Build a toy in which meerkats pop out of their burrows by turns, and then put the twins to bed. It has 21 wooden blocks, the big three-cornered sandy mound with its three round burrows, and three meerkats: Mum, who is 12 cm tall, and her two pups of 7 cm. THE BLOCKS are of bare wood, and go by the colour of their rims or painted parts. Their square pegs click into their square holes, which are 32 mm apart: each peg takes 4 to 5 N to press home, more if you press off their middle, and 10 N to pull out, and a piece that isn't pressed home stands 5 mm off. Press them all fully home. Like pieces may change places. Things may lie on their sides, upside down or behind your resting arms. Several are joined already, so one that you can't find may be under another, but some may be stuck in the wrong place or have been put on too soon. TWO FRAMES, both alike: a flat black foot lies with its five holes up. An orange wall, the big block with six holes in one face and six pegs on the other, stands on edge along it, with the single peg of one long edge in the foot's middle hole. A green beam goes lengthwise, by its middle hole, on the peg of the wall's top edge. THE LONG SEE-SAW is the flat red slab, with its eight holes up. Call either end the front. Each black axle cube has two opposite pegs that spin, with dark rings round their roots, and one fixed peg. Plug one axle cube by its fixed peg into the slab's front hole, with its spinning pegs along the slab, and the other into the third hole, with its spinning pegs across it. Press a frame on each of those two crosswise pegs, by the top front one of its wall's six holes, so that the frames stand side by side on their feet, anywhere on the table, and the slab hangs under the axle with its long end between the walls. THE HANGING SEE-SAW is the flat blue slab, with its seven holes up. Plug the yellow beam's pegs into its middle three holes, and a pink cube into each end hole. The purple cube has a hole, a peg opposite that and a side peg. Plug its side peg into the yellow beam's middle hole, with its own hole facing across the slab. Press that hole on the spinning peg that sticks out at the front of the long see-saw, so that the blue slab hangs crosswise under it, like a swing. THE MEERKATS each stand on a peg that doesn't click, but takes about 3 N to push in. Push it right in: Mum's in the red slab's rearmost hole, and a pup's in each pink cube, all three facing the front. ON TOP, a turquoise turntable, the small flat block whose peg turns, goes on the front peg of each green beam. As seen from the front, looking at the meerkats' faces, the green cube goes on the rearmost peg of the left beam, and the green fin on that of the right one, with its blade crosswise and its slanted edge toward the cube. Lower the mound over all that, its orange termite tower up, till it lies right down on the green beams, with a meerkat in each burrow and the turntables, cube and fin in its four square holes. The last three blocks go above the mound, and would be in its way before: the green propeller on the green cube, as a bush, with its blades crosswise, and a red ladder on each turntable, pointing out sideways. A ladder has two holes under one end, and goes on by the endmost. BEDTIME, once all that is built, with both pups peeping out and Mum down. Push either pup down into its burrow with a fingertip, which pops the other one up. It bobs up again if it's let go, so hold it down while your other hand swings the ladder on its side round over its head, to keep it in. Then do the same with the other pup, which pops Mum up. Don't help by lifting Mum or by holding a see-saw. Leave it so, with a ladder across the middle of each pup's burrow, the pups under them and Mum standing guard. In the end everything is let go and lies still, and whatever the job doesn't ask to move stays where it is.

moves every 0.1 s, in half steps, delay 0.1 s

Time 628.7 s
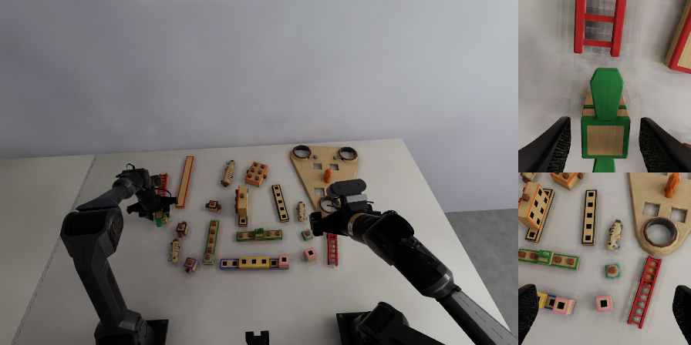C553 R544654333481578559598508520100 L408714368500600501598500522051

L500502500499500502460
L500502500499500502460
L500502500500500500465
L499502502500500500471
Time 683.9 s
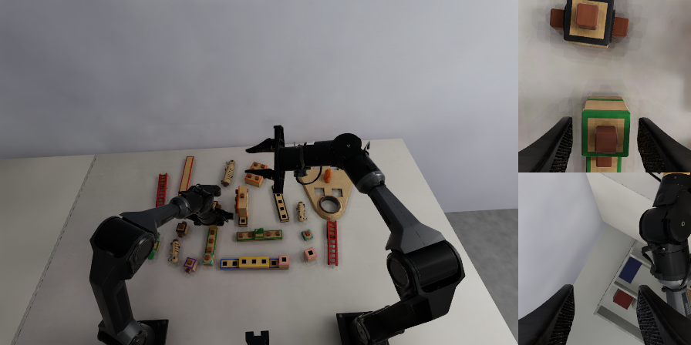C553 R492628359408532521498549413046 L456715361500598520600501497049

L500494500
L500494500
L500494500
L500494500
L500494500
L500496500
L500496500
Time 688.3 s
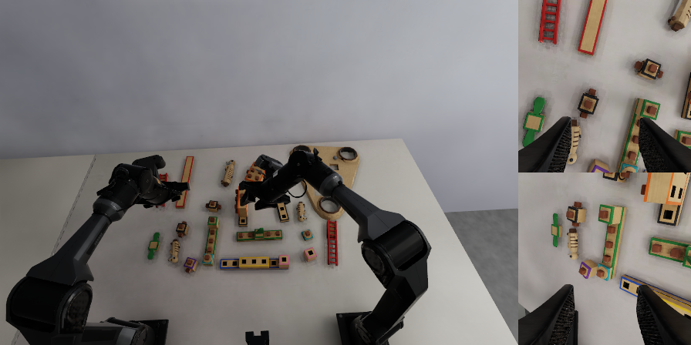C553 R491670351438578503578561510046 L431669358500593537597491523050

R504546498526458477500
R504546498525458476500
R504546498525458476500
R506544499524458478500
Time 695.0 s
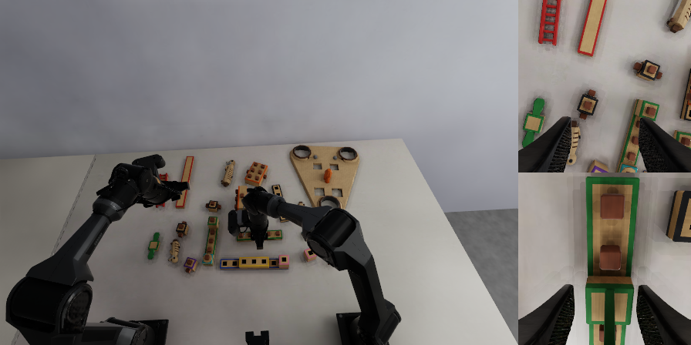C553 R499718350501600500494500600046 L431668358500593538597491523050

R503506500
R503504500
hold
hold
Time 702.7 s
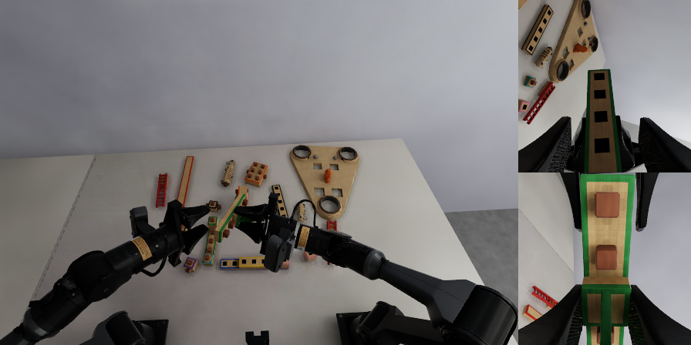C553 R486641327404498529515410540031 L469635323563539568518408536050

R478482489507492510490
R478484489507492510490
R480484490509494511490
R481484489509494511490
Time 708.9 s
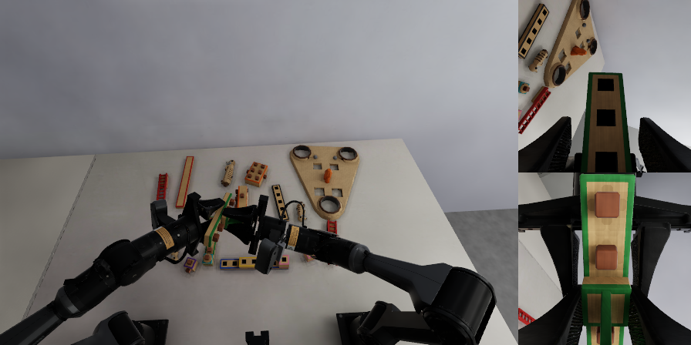C553 R480639325403488522519408535031 L476640330562538568517408536043

L500500500500500500466
L500500500500500500471
L500500500500500500471
L500502500499500502471
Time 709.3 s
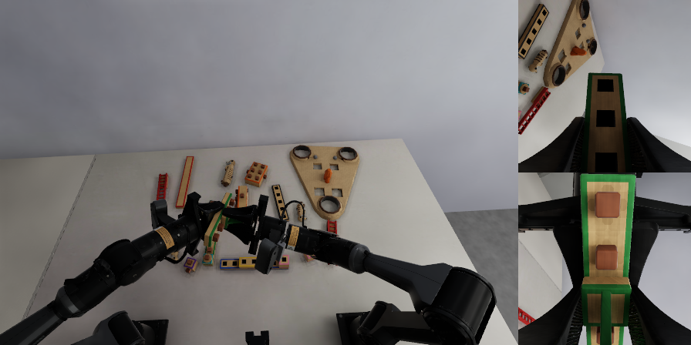C553 R480639325403488522519408535031 L476640330562538568517408536031

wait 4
R503500502 L493502503502498504490
R506500502 L488502506503496507490
R508500503 L477500511504494508490
R509500501499502502490 L468500514506494512490
R509500501 L460494521509494511490
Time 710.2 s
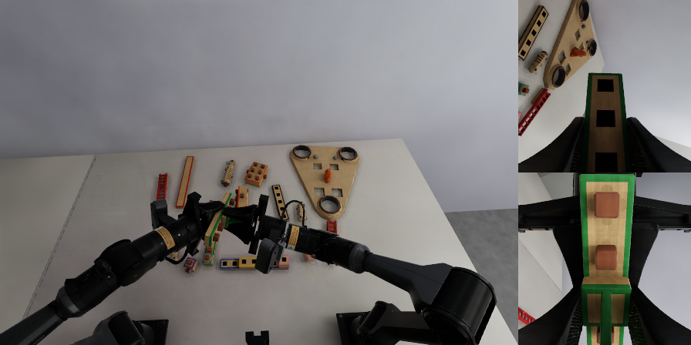C553 R480639325403489522519408535031 L476640331562538569517408535031

R510500500 L455492525510492510490
R512500501 L451490527513490509490
R510498497 L458488521513490507490
R505504496 L475484507509496501490
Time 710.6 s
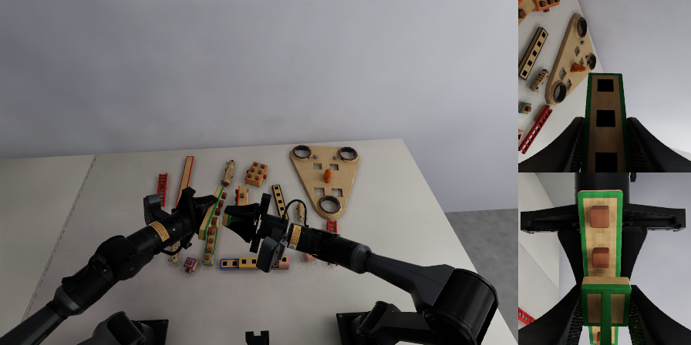C553 R481638326404487523521408534031 L471640335557538573521408532031

R503512500 L482480502508498499490
R503514502 L486482499507500497490
R502514501 L488480499508500496490
R503514502 L487478501508498496490
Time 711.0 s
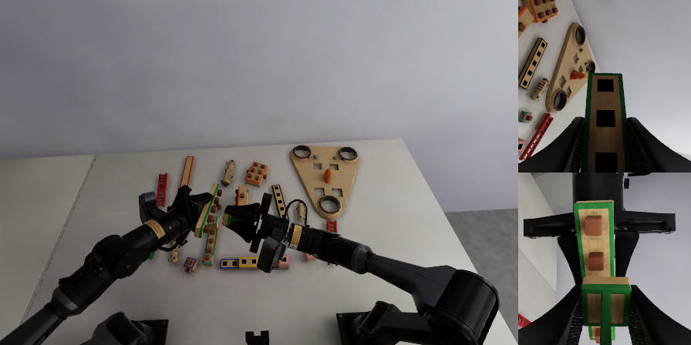C553 R481637325404486523522408534031 L469639336556537574522407530031

R503514502 L488478499508498496490
R503514502 L491480499506498495490
R502514501 L494482495506500495490
R502514501 L495482496506500495490
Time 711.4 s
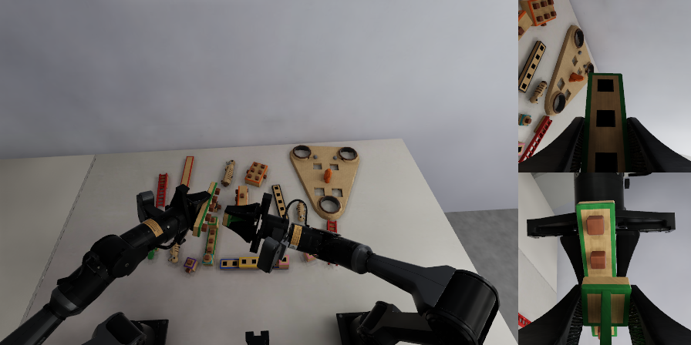C553 R481637325404486523521409534031 L468639337555537575522407529031

R502514501 L496482495506500495490
R502512501 L496484495506500495490
R502512501 L495484496506500495490
R502512501 L495484496505500496490
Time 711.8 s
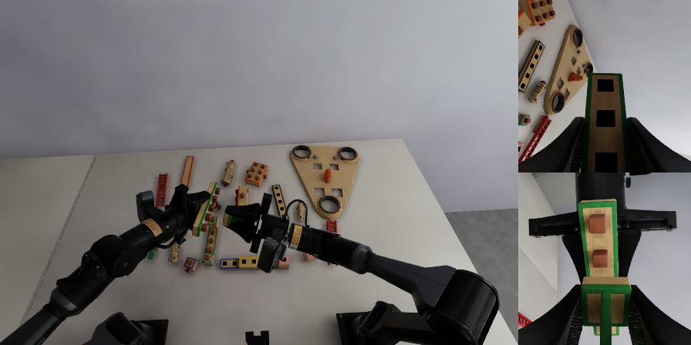C553 R481637325404486523521409534031 L468638337555536575522407529031

R502512501 L496484495505500496490
R502512501 L496484495505500496490
R502512501 L496484495504498495490
R502512501 L496484495504498495490
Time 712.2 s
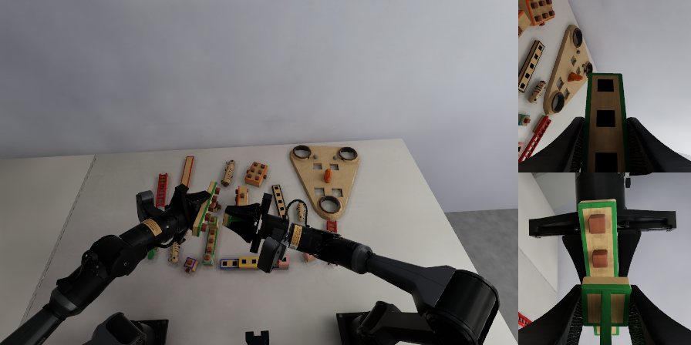C553 R481637325404486523521409534031 L468638337555536575522407529031

R502510501 L495484496505498496490
R502506501 L497484493505500496490
R500504503 L499484494505502496490
L499484494505502496490
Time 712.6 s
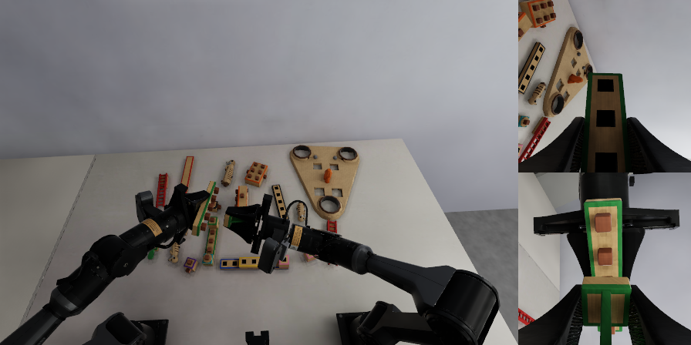C553 R481638325404487523520409535031 L467639337555536576521407529031

L497484493505502496490
L497484493505500496490
L496484495505500496490
L496484495504500495490
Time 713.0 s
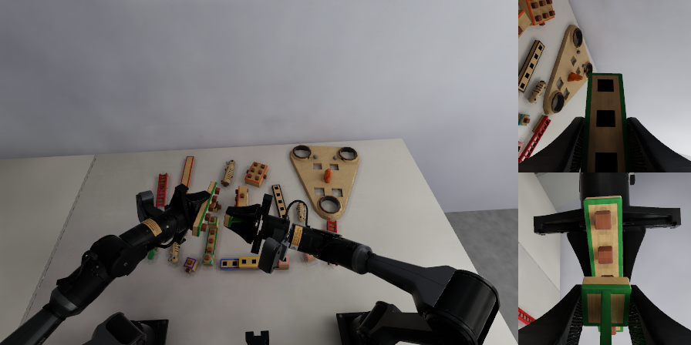C553 R481639326404487523520409535031 L467638337555536575521407529031

L496484495505500496490
L496484495505500496490
L496484495505500496490
R503510520498508496490 L487492501502498497490
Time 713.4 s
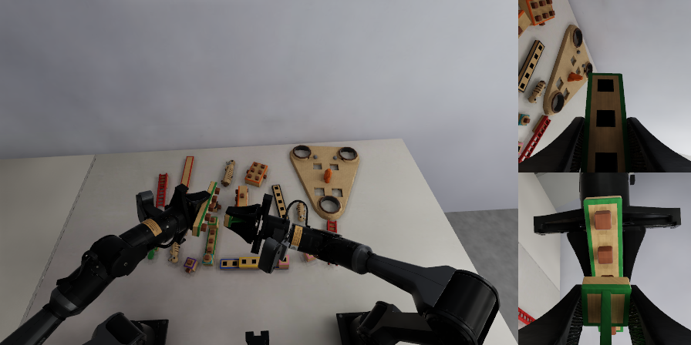C553 R482639326404487523520409535031 L468638337555536575522407529031

R509520539497514490490 L478500506500498500490
R517534562496522485490 L474498506
R523542578496530482490 L474496501
R519538570494526484490 L481494496
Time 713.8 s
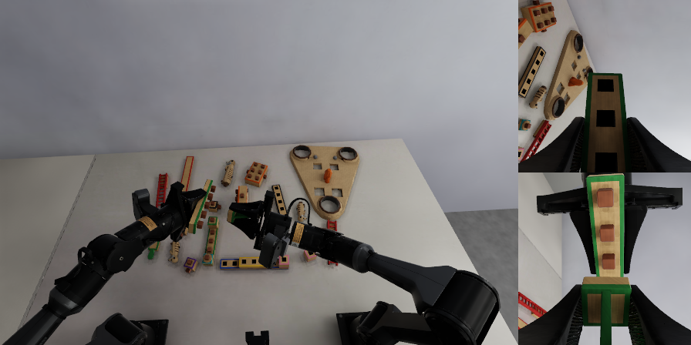C553 R484641331405492530519408535031 L464639339554537576522407530031

R523540571493528483490 L489492495
R529542573493528483490 L496490492
R529542570494526481490 L497490490
R534546569492526480490 L497490490
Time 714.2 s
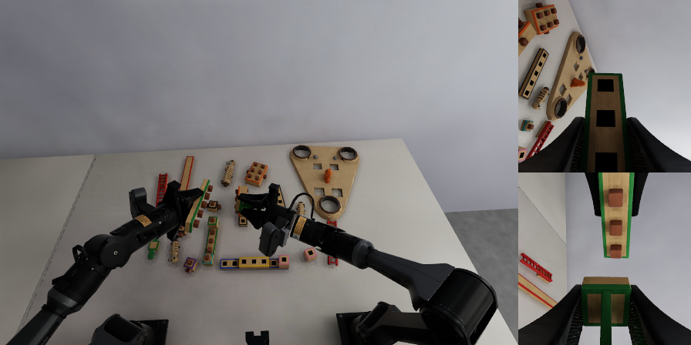C553 R488648341410502543515408535031 L463639339554537575522407530031

R539548570490528480490 L499490492
R538544564491526481490 L499490492
R542546562490526480490 L499490492
R547548561490528480490 L499490492
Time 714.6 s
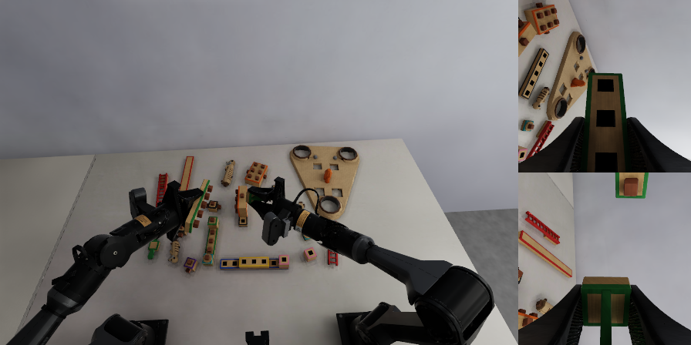C553 R495655351418513555511408538031 L463639339554537575522407530031

R545546557488526482490 L499490492
R549550555488526482490 L497490493
R555552554487526481490 L497490493
R552548547487524481490 L499490492
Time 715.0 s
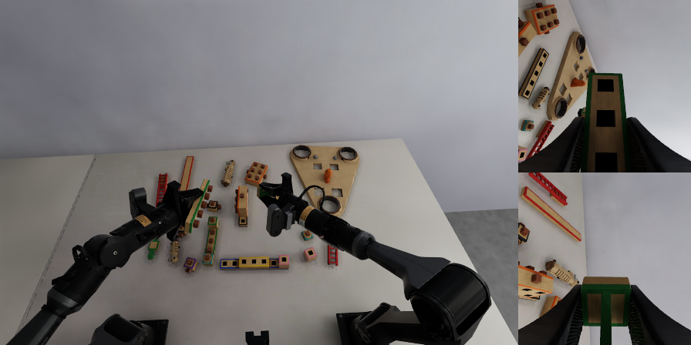C553 R503662360428525565507410542031 L463639339554537575522407530031

R557550544485524479490 L499490492
R560552540484524481490 L499490492
R556550538484522481490 L497490493
R560550533484522481490 L497490493
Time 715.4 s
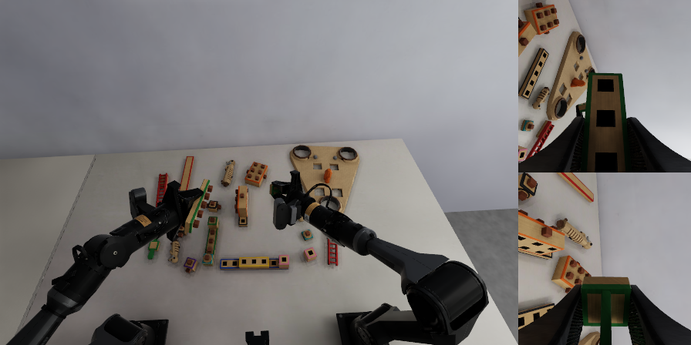C553 R512670366440537571504413549031 L463639339555537575522407530031

R564552531481522482490 L497492493
R560548526483520483490 L497494493
R564552521480520483490 L499494494
R566554518478522482490 L499494494
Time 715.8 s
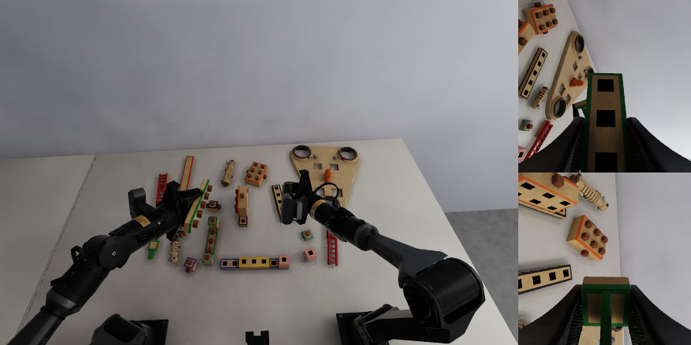C553 R522677370453549574503417556031 L463638339555537575522407530031

R561548514480520483490 L499494494
R565550509478520482490 L499494494
R568552505476520482490 L499494494
R562548503479518485490 L499496494
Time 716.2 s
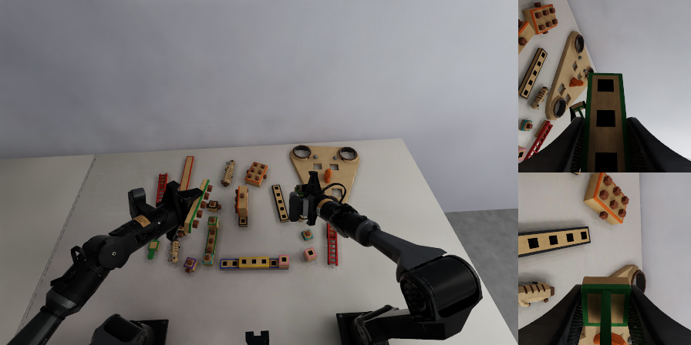C553 R533684372467560572502424565031 L463638339555537575522407529031

R564550497476518485490 L499494494
R567550492474518484490 L499494494
R559544490476516485490 L499494494
R560546484472516487490 L499496494
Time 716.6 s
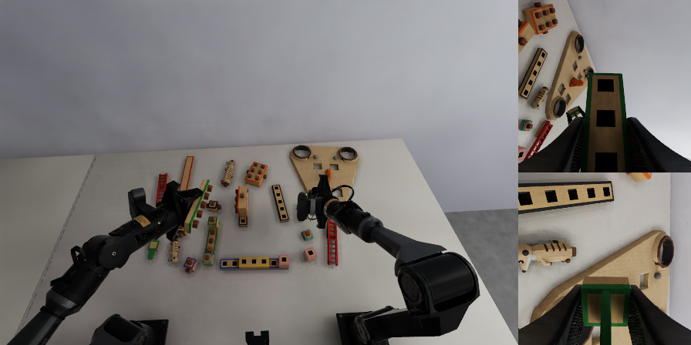C553 R544691371479571567504432573031 L463638339555537575522407529031

R564548479469518488490 L499494494
R555542478474514489490 L499494494
R555544471471516489490 L499494494
R559546466468516489490 L499494494
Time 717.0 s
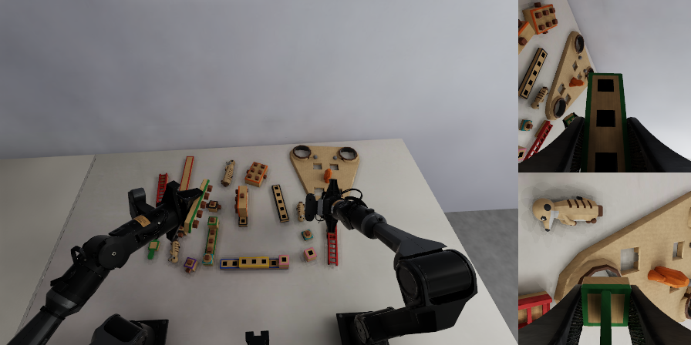C553 R554698368490581558508443582031 L463638339555537575522407529031

R549538469471514492490 L499496494
R550538462469514492490 L499494494
R553540454466514493490 L498496496
R541534460472512495490 L498498496
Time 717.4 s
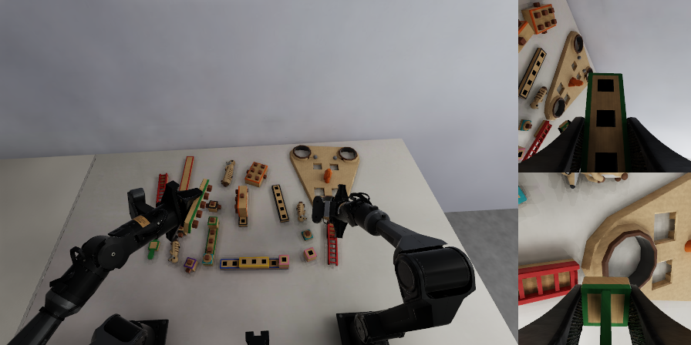C553 R562703363499589545514456589031 L463638339555536575521407529031

R539534452468512497490 L500498497
R542534444462514498490 L500498497
R533528455470510498490 L500498497
R530526445466510500490 L500498497
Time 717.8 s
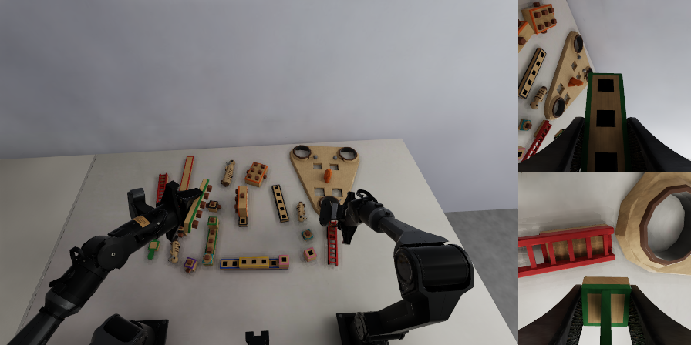C553 R570708355504595530521470593031 L463638339555536575521407529031

R531526436462512502490 L500498497
R523520448469508502490 L500498497
R519524447470508503490 L500498497
R515526449470506503490
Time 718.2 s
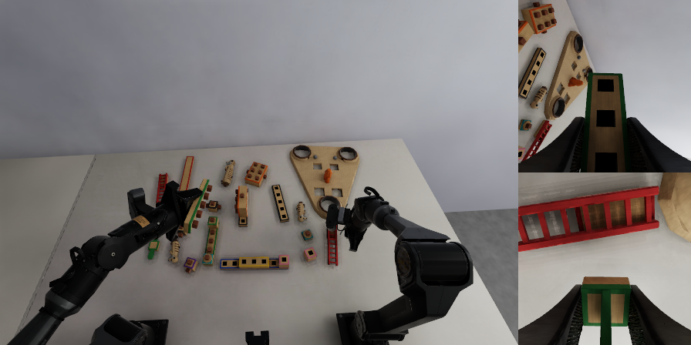C553 R574710348505599515527484595031 L463638339555536575521407529031

R513526451472506505490
R505530462478504504490
R500532476486500502490
R496534485492498501490
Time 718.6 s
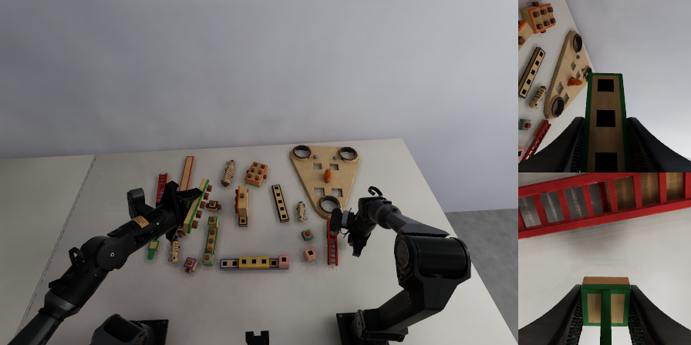C553 R577714343504600504532495595031 L463638339555536575521407529031

R497530488493498503490
R497526490
R497524493
R496520492
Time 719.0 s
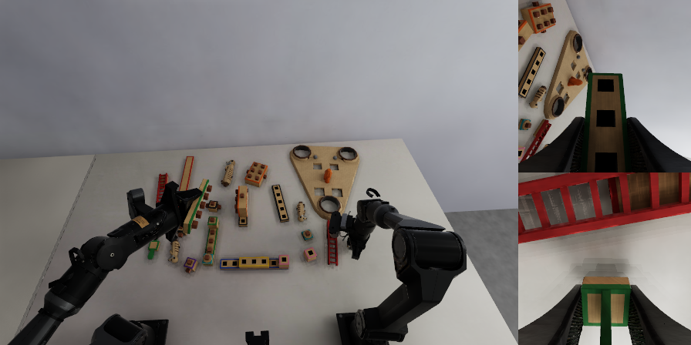C553 R577718341503600501532498595031 L462638338555536575521407529031

R497520493
R497522493
R497518493
R497514490
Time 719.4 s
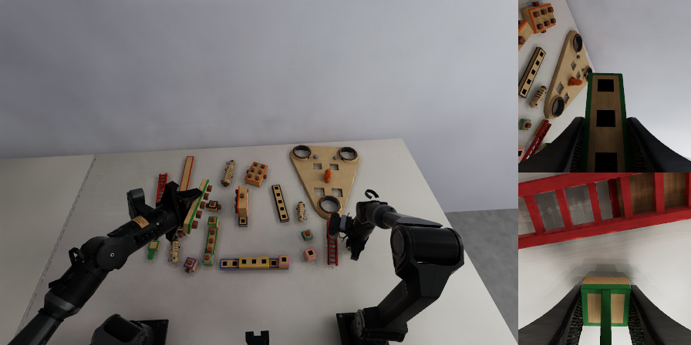C553 R577720342503600501532498595031 L462638338555536575521407529031

R497510490
R497508490
R499508492
R499508492
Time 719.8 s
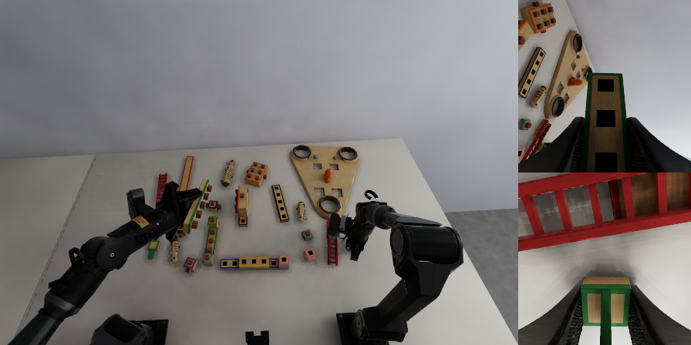C553 R577721341503600501532498595031 L462638338555536575521407529031

R499508492
R499506492
R499506492
R497506493
R497504493
R497504493
R497504493
R497504493
R497504493
R499504494
R498502496
hold
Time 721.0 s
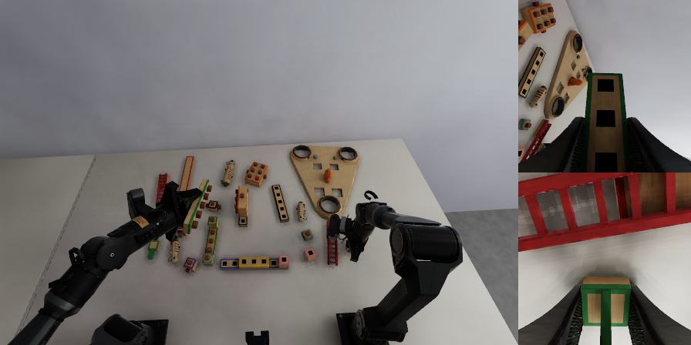C553 R577722341502600500532499595031 L462638338555536575521407529031

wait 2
R498500499500498500520
R498500499500500500520
R500500500500500500516
hold
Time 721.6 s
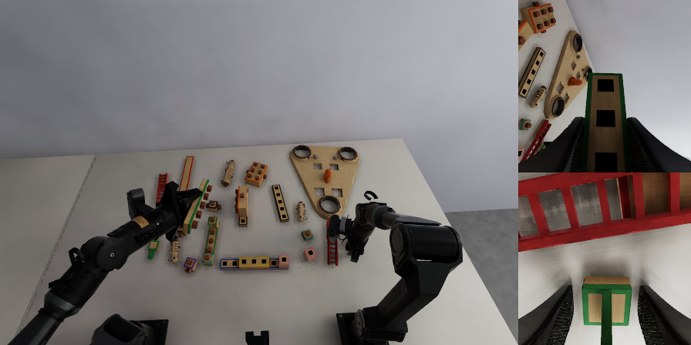C553 R577722340502600500531500595048 L462638338555536575521407529031

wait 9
R500490500
R500480500
R499460502
R499440504
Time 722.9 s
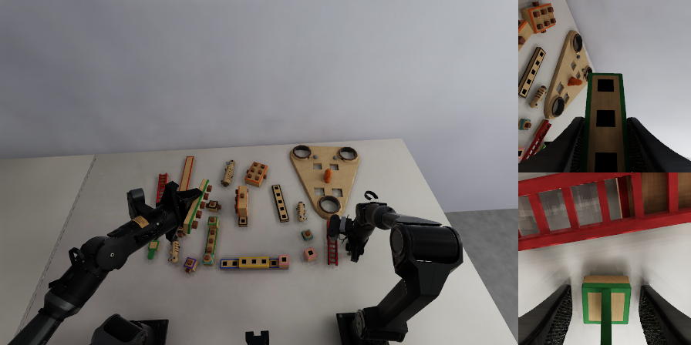C553 R577721341503600500531499595049 L462638338555536575521407529031

R509424514510504497500
R518418523517506493500
R529422535528508488500
R537430541535512486500
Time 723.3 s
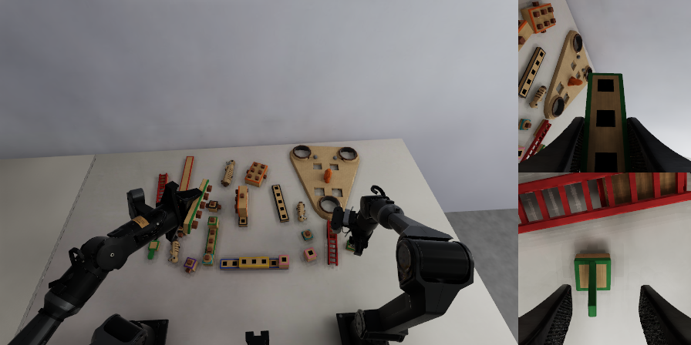C553 R578710343504600507533492594049 L462638338555536575521407529031

R542434548540514485500
R543436550545514485500
R540438551549512486500
R538440550550512489500
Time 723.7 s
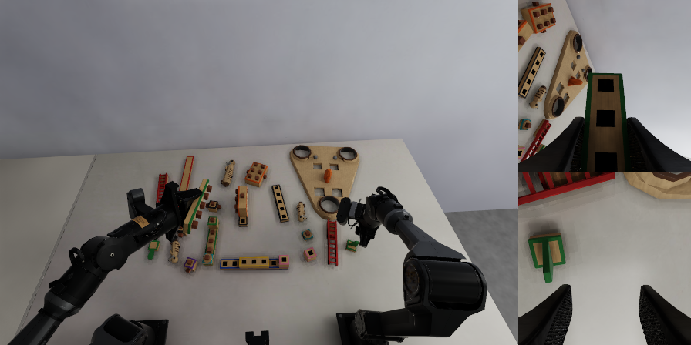C553 R584700350514596526537471588049 L462638338555536575521407529031

R531440549550510492500
R524438549552508493500
R511438547551502497500
R503440544553500501500
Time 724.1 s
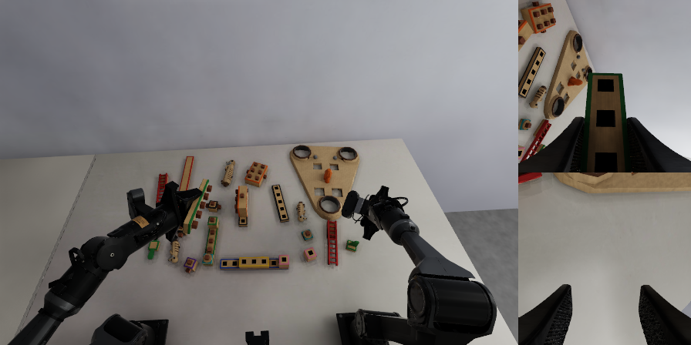C553 R588694356520586546539450577049 L462638338555536575521407529031

R488438538551494507500 L514508505493504500490
R477438535552492510500 L527518510486508499490
R461438526548486515500 L550530516476514500490
R450438521546484518500 L565538522468518499490
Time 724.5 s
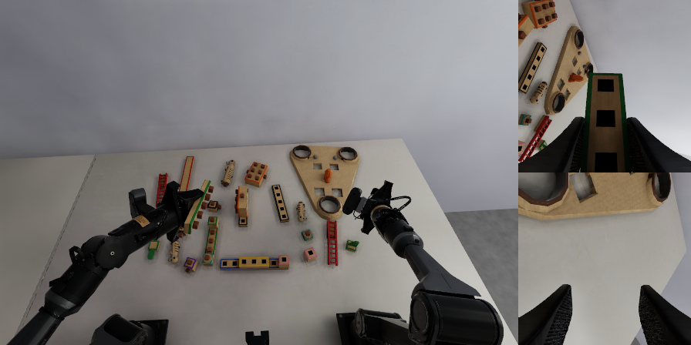C553 R586685363516569570538430560049 L464638339557538573521408532031

R439444510541478522500 L576544520467522498490
R432448503536476526500 L582546520465524497490
R450460498525482520500 L561532512475518497490
R444466489519480521500 L562530510475518497490
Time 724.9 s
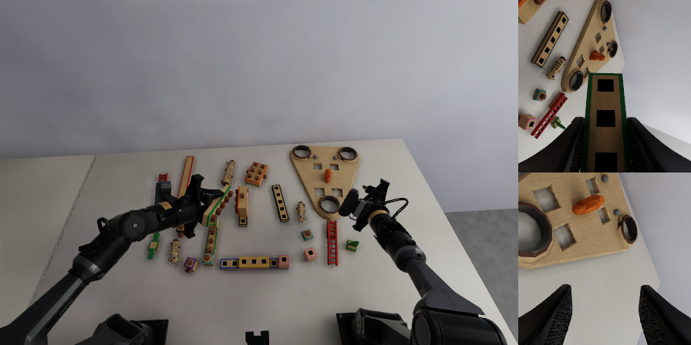C553 R577679365500554584540423550049 L475646342564550558524415547031

R434470482518476523500 L569534510474520496490
R444476485515480521500 L559528508478518496490
R439478476512478521500 L561532504476518495490
R432478468510476524500 L568534505473520493490
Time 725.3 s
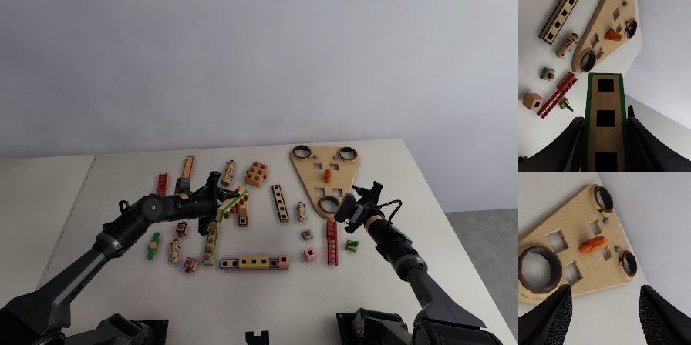C553 R568676363485547587543424549049 L484651344570556545527422556031

R441482470506478522500 L561530504477518494490
R438486463504476522500 L563532501476520492490
R435490456502474524500 L568534502475522490490
R440492460501476523500 L562530500479520492490
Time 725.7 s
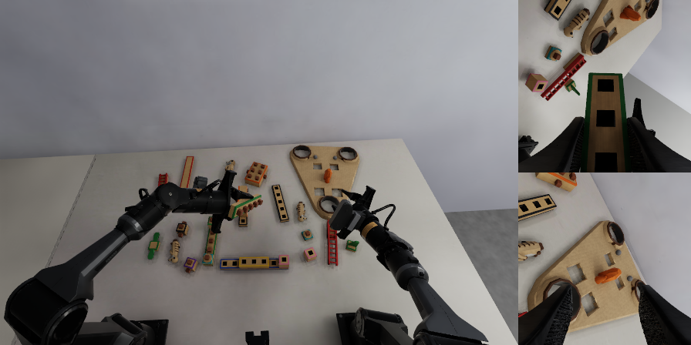C553 R558675357468542585545428553049 L493657345575558531529428563031

R439494454496476522500 L563532498478520489490
R439496448494474523500 L567532496477520488490
R445498450493478520500 L561528497478518489490
R444502445490476520500 L566532493475520487490
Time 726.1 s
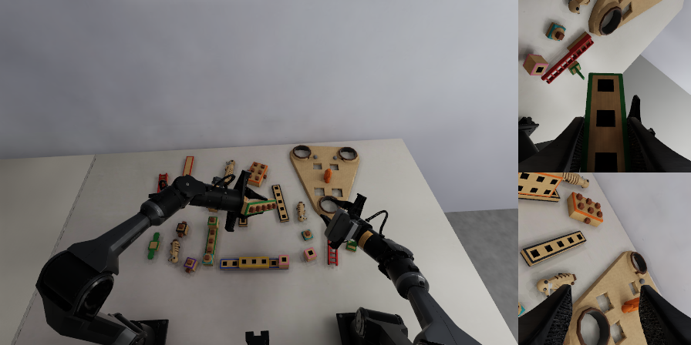C553 R548675350452540578545435561049 L502662347581557517531435569031

R446504441490476520500 L566534493476522485490
R452502446490478517500 L559530493479520485490
R463500456492484514500 L553528494481518486490
R473500466493488510500 L549522493482514487490
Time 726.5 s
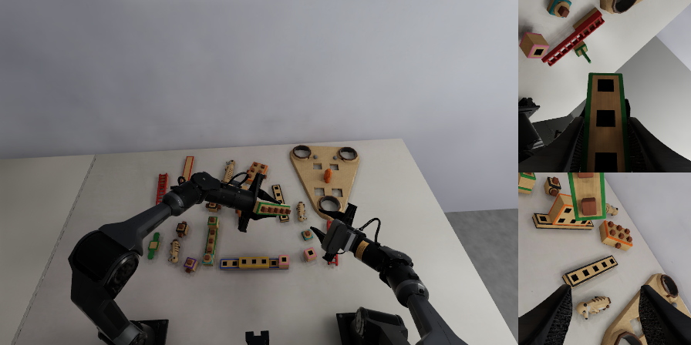C553 R540676342439539569543443570049 L511668347585552503534441574031

R478500472494490508500 L545520493485514487490
R482500477494492508500 L537516492487512488490
R486498482497494508500 L529512491490510490490
R493496490 L525508493491508491490
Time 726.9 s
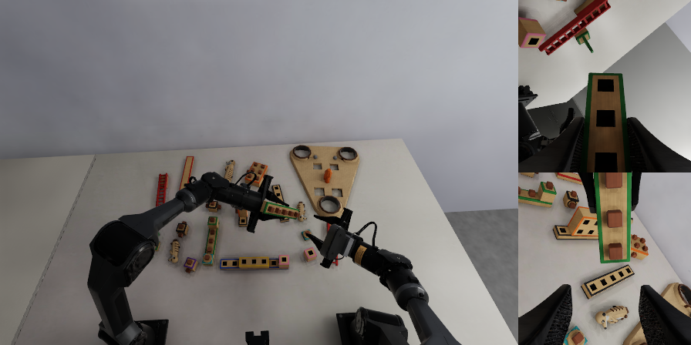C553 R537677337434539564541447574049 L517672347588547495534445576031

R497496493 L523508492493508493490
R498494496 L523508492491510491490
R498496496 L523510492490510493490
R498496496 L521510491490508493490
